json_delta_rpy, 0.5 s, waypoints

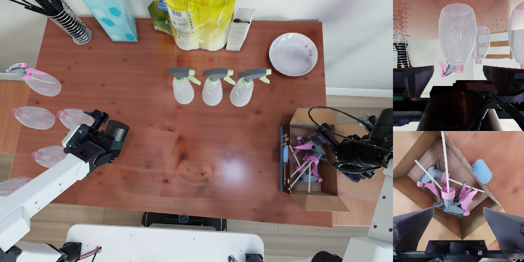R 369 -476 139, 6 10 -99, 67 73 11, 87. L 422 289 119, 48 84 -26, -87 50 2, 87. Camera 310 -146 713, 18 7 -98, 6 -100 -6

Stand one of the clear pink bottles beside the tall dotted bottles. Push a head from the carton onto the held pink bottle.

{"right": {"position": {"x": -14.6, "y": -6.5, "z": 0.4}, "rotation": {"roll": 3.9, "pitch": 3.8, "yaw": -1.7}, "grip": 1.00}, "left": {"position": {"x": -0.1, "y": 0.0, "z": -0.2}, "grip": 1.00}}
